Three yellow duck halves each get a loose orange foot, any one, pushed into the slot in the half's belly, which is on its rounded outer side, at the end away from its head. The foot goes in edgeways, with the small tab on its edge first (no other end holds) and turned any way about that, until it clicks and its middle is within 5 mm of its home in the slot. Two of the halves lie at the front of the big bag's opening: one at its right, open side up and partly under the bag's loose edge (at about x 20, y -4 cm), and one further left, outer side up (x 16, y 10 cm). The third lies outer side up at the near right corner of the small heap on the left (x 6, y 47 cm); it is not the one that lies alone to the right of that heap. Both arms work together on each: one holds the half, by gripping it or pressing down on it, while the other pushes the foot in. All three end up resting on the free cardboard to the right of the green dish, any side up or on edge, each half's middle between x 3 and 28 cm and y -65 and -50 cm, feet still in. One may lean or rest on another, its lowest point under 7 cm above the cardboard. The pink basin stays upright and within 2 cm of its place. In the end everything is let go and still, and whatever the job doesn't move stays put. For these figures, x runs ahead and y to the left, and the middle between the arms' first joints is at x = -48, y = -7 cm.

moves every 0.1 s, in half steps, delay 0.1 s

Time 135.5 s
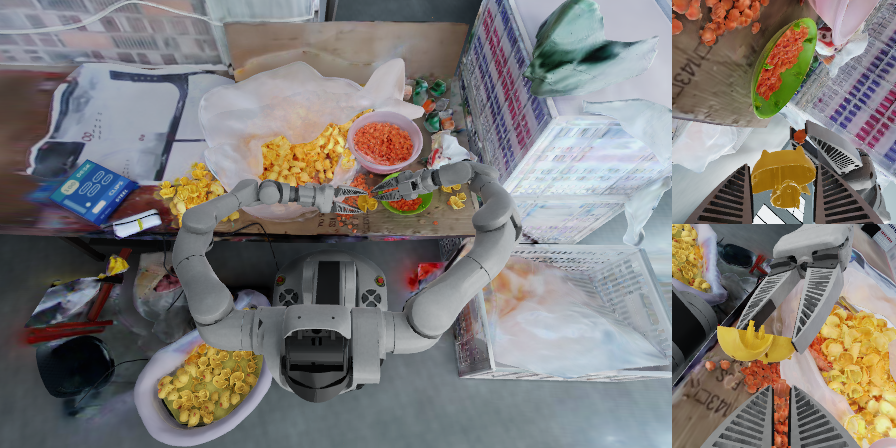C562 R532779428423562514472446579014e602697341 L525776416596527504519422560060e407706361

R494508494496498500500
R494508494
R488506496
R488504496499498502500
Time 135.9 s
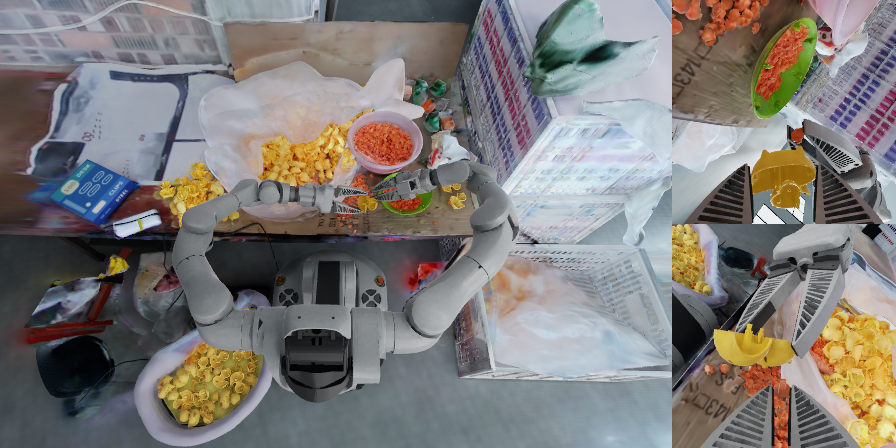C562 R531780428422562513471447580014e601699342 L525776416596527504519422560060e407706361

R494504499
R496504500
R496502498
R497500496
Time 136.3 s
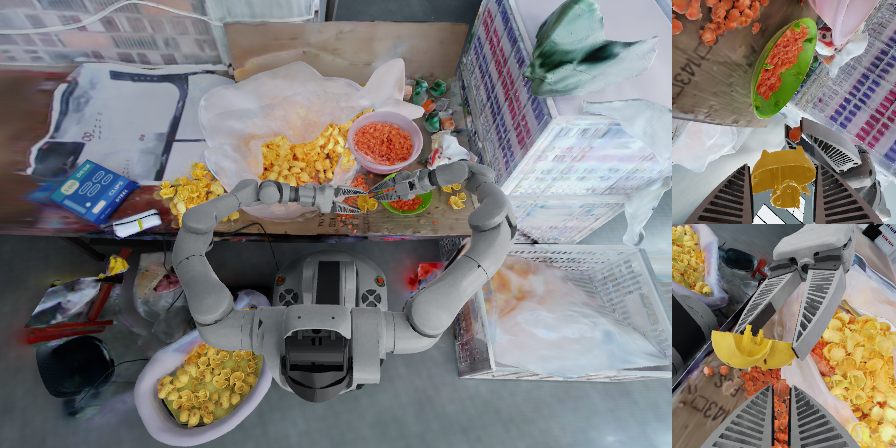C562 R530780428422562512471447580014e600699343 L525776416596527504519422560060e407706361

R497500496
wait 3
R496498498
R495498497
R496498498
R501498498
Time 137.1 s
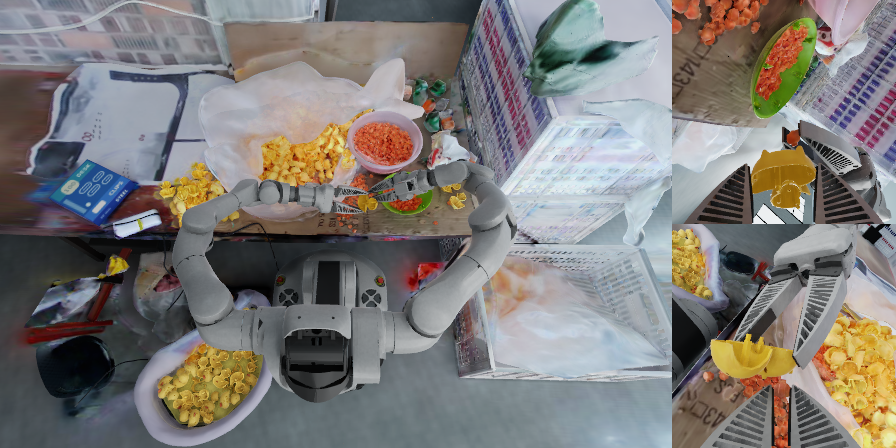C562 R529780427422561511471448580014e600699343 L525776416596527504519422560060e407706361

R503498499
R503498499
hold
R502500501
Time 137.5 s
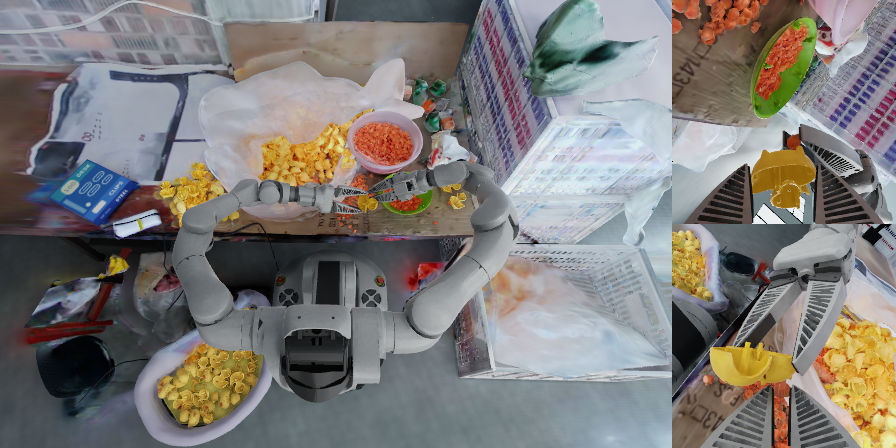C562 R528779426422561511471448580014e601698342 L525776416596526503519422560060e407706361

R504502502
R504502502
R504502502
R504502502
R504502502
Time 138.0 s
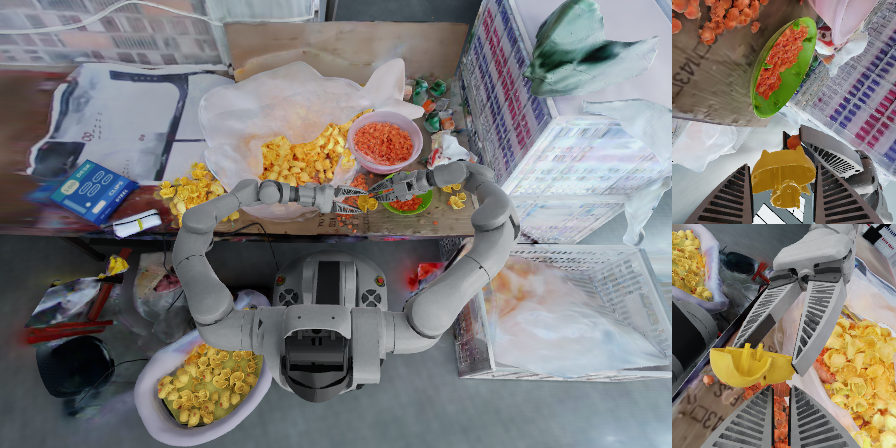C562 R528779426422561511471448580014e601697342 L525776416596526503519422560060e407706361

hold
R498500499
R495498497
R494494494
R492492494
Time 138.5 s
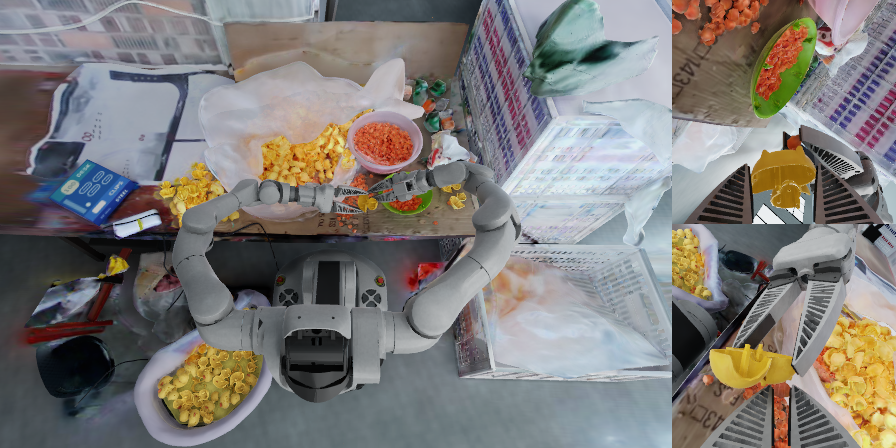C562 R528779426422561512471448580014e602696341 L525776416596527504519422560060e407706361

R492492494
R492492494
R492492494
R490492493
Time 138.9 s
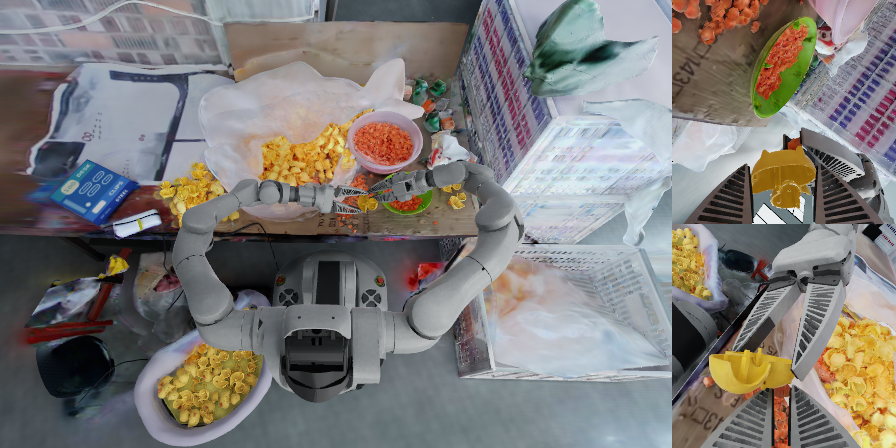C562 R527778425423562512471448580014e602695341 L525776416596526503519422560060e407706361

R491492495
R491492495
R491494495
R491494495
R491494495
R491494495
R491494495
R491494495
R489492494
R489490494
R488488493
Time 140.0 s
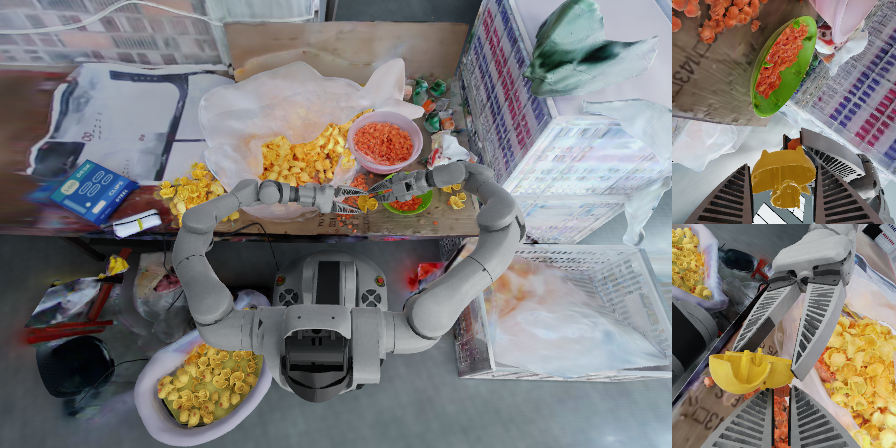C562 R528778425423562513471448580014e603694340 L525775416596526503519422560060e407706361

R488488493
R488488493 L498502504
R488490493 L498502504
R487490495 L499502506
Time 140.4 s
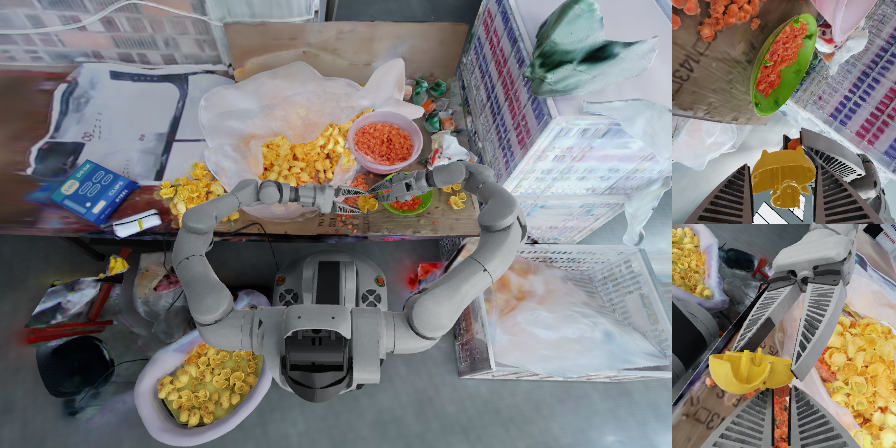C562 R528777425423563512471448581014e603693340 L525775416597526503519422560060e407706361

R487490495 L499504506
R487490495 L499504506
R487490495 L499504506
R487490495 L499504506
R487490495 L499504506
R490492497 L499504506
R491494500 L497504505
R491496500 L497504505
R493498501 L497504505
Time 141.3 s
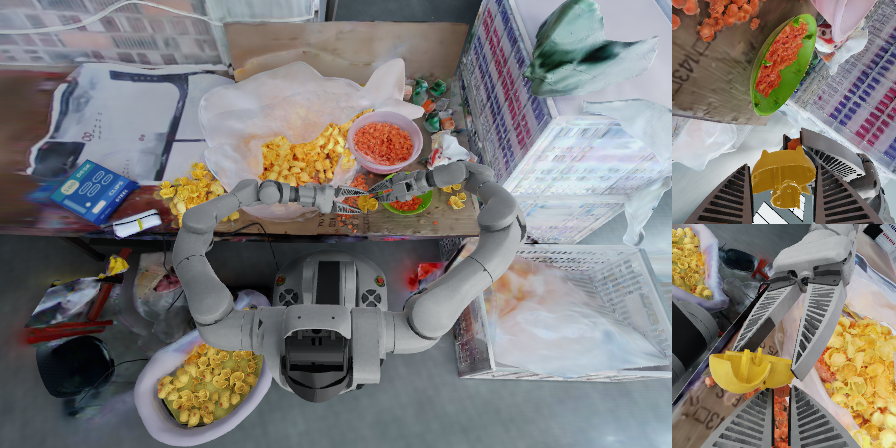C562 R528778425423562512471448580014e603694340 L525775416596526503519422560060e407706361

R494496499 L498502504
R492496498
R492496498
R492496498
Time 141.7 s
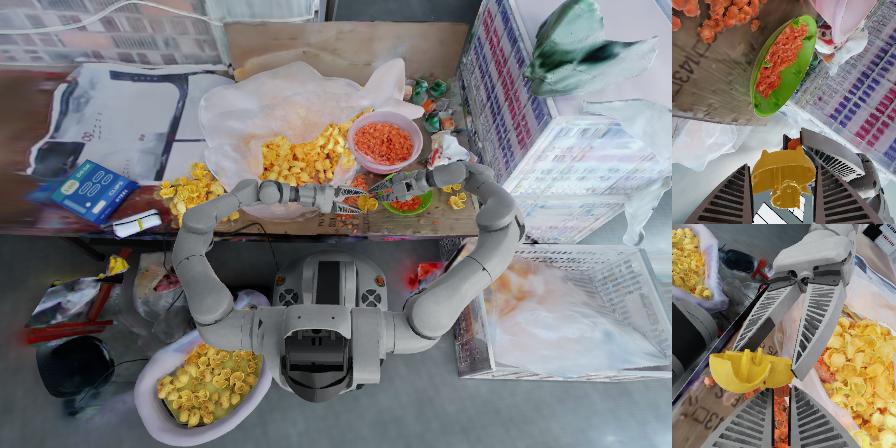C562 R528778425423562512471448580014e603694340 L525775416596526503519422560060e407706361

R492496498
R494496499
R495496497
R495496497
R495496497
R496498498
R499500502
R499500502
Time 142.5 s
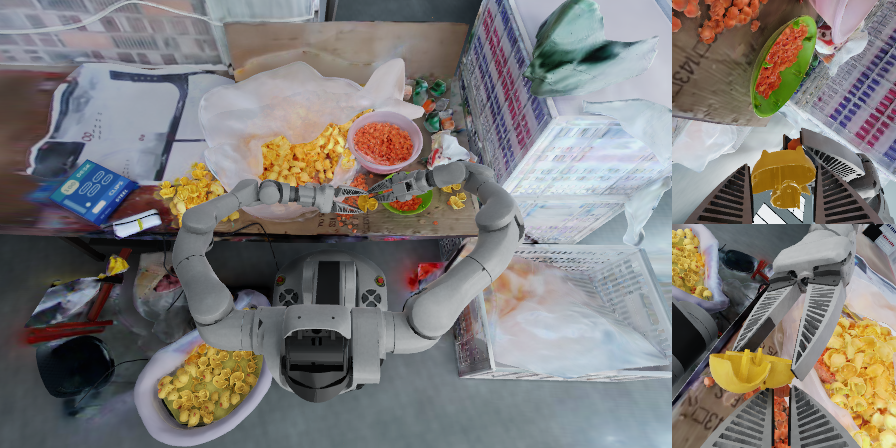C562 R527778425422562512471448580014e602695341 L525775416596526503519422560060e407706361

R501502503
hold
hold
hold
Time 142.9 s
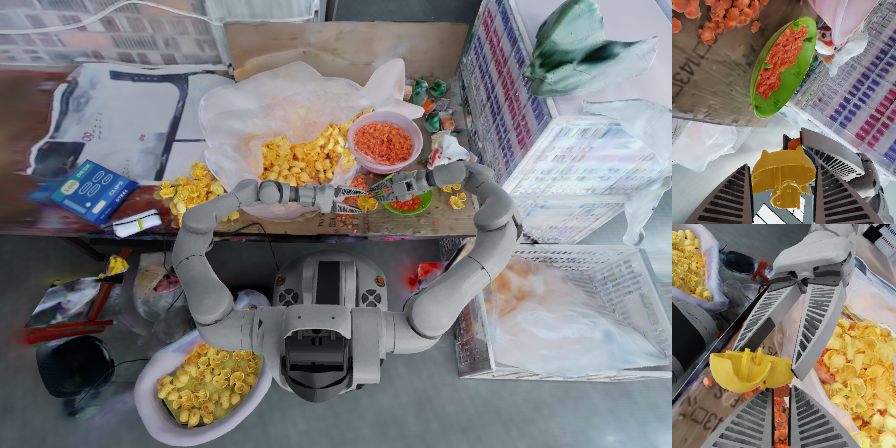C562 R527778425422561512471448580014e602696341 L525776416596526503519422560060e407706361

hold
R499502502
R499506502
R499504502
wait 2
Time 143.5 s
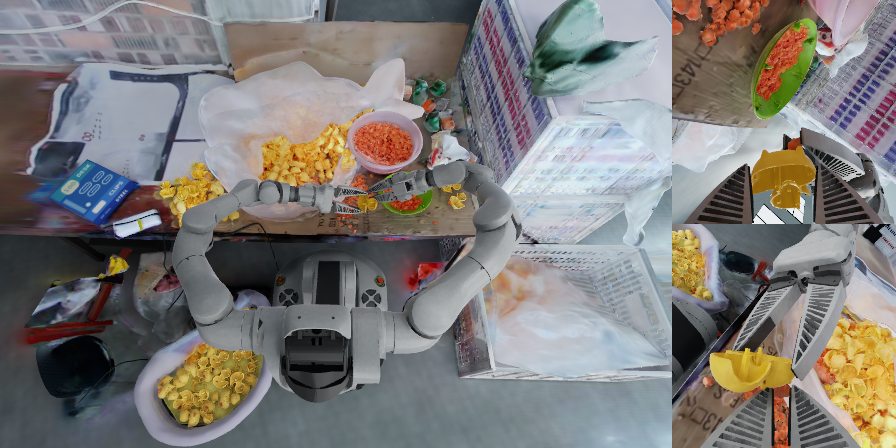C562 R527778426422561512471448580014e602696341 L524776417596527504519422560060e407706361

hold
R502502501
R501504503
hold
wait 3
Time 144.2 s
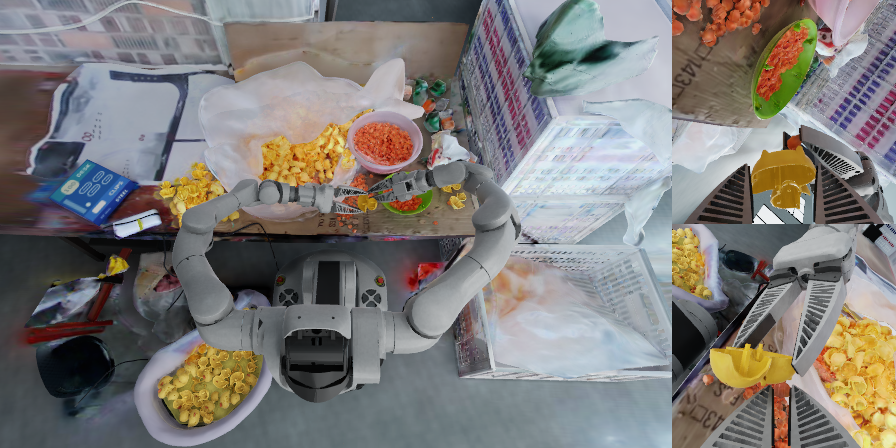C562 R528779426422562512471448580014e601696341 L524776417596527504519422560060e407706361

R499496497
R498492495
R497492494
R497492496
R496492495
R496492495
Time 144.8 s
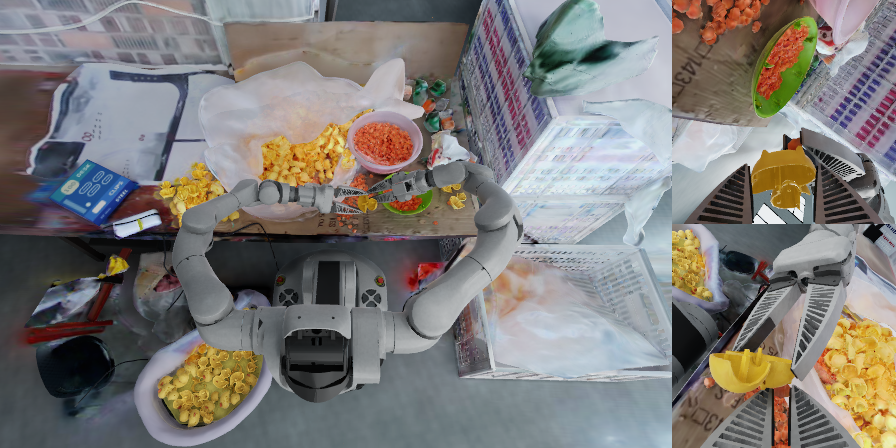C562 R527778425422562512471448580014e602695341 L524776416596527503519422560060e407706361

R495492497
R495494497 L500502504
R500500500 L500502504
R500500500500500500500 L500502504
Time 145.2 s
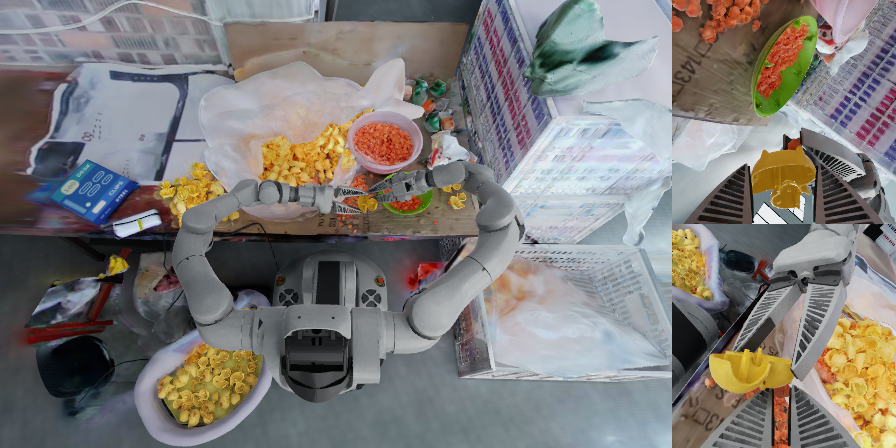C562 R527778425423562512471448580014e603694340 L525775416596526503519422560060e407706361

L500502504
L500502504
hold
hold
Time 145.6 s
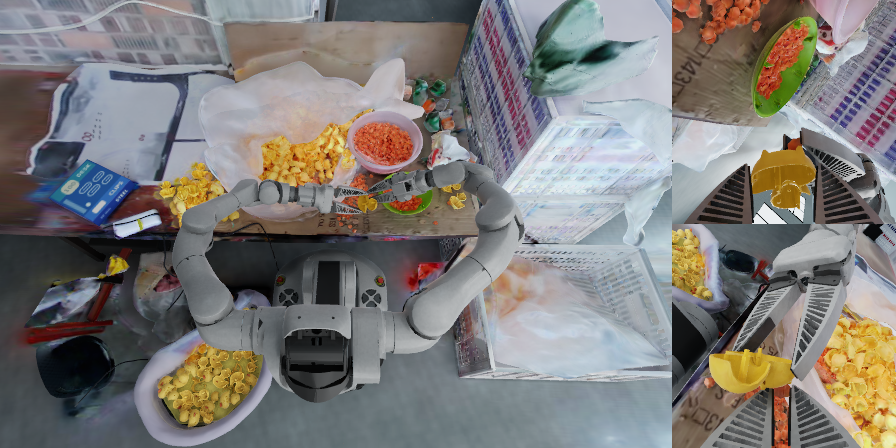C562 R527778425423562512471448580014e602694341 L524776416596526503519422560060e407706361

R499498497500500500514
R499498497500500500510
R499500497500498500505
R501502494 L500502504
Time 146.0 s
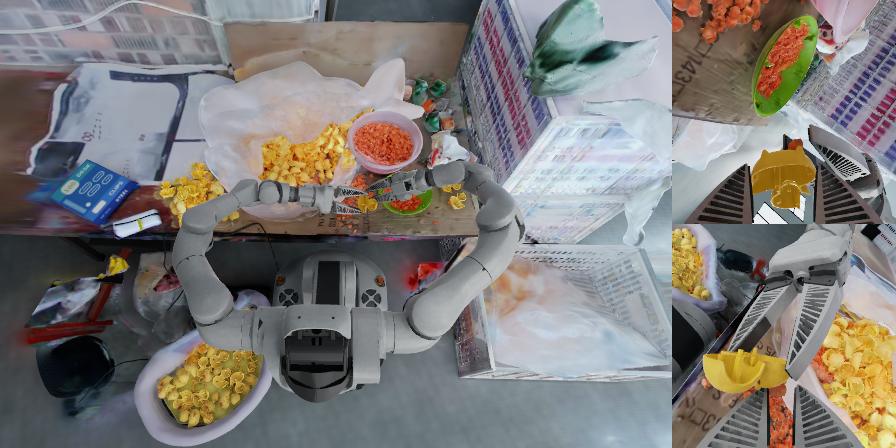C562 R527777426422562513471448580023e602694340 L524776416596526503520422560060e407706361

R501502494 L500502504
R500502496 L500502504
R500502496 L500502504
R500502496 L500502504
R500502496 L500502504
R500502496 L500502504
R500502496 L499502506
R500502496 L499500506
R500502496 L500500504
R500502496 L500502504
R503504499 L492500502
R506508501 L487498500
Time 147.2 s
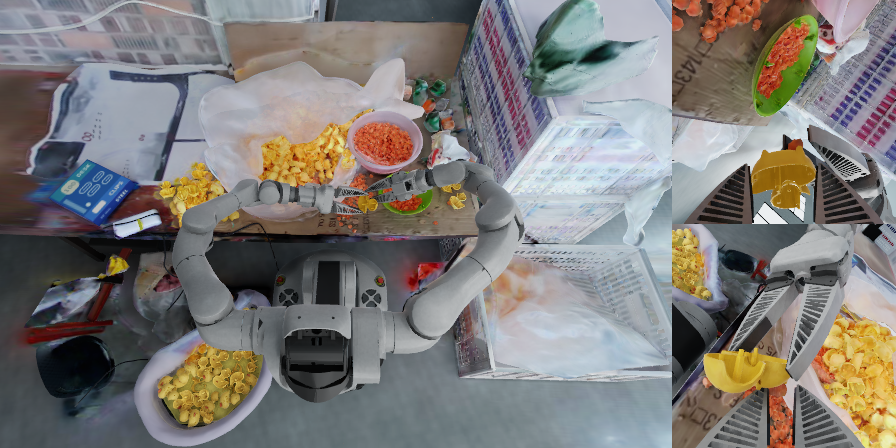C562 R527778425422562512471448580023e602695341 L525776416596526503520422560060e407706361

R508496489494502506507 L481494497494496494490
R510480473489504512507 L479492493486494488490
R516474466488504514519 L479494489483492484490
R517476464486502513516 L481504485483492484490
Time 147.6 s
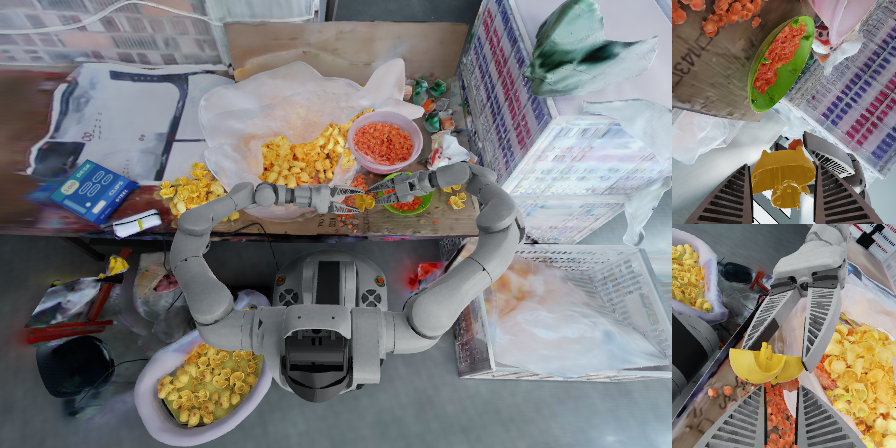C562 R528775422419558510474450583032e603696339 L521773415598521505513425565060e404708360

R518480467486502513523 L490504488485490485490
R515486472490502510516 L496506491486492488490
R513488480491502509508 L498504495490494490490
R508492489494502506500 L498504495494496494490
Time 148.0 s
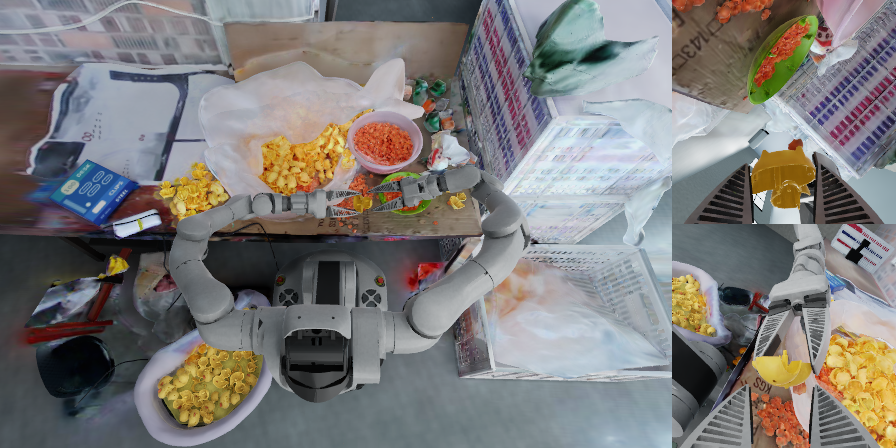C562 R530770415414551505479455587057e606698336 L520773414599513509503430572060e402712358

R506496492496502503500 L506502497494496494490
R507492490495502504500 L511500497494496494490e506508501
R506492492495502504500 L512502495494498494490
R508496493 L512498495496498495490
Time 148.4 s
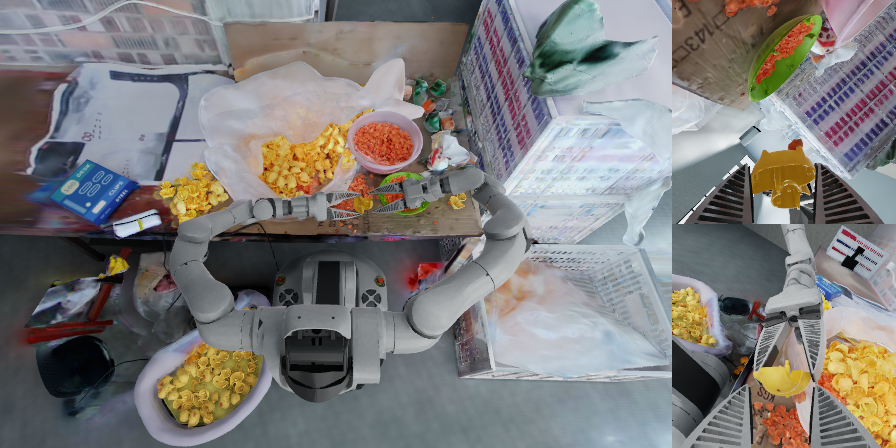C562 R531769413413548504481458588057e607699334 L521774413599509511498433574060e402714357

R506496494498502504500 L511498497
R507494495 L509502496497498496490
R506496492496502503500 L509502496497498496490
R506496494 L510502494497498496490
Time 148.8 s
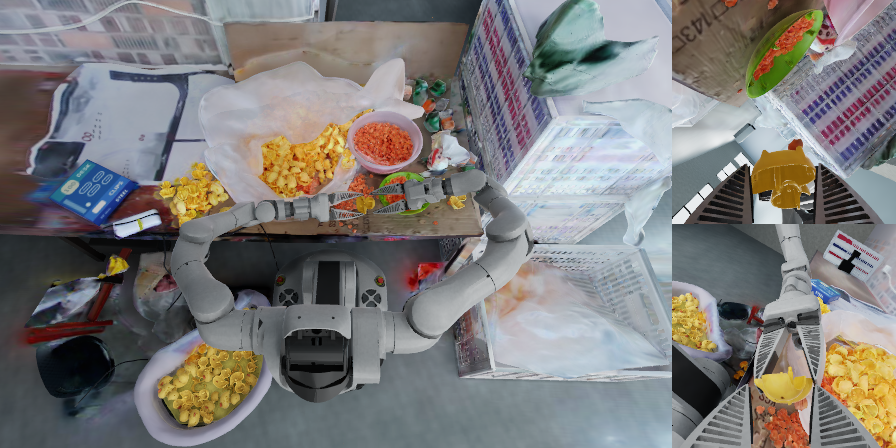C562 R531767411411546504482458589057e607699333 L523773413599507512496435576060e403715357

R505498498 L506500497
R506500501 L503502495
R506504501e501510498 L502502496
R506504501e501510498
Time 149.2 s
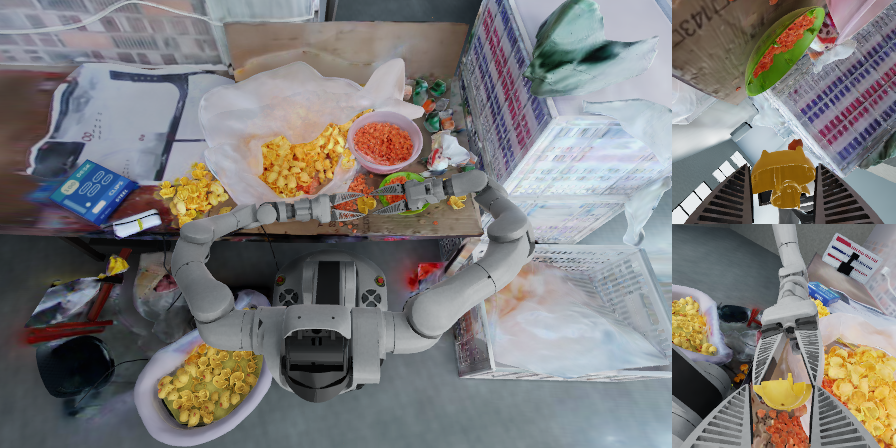C562 R531766411411545504483459589057e608699332 L524773412599506513494435576060e403716357

R505508498
R505506498
R504504500
hold
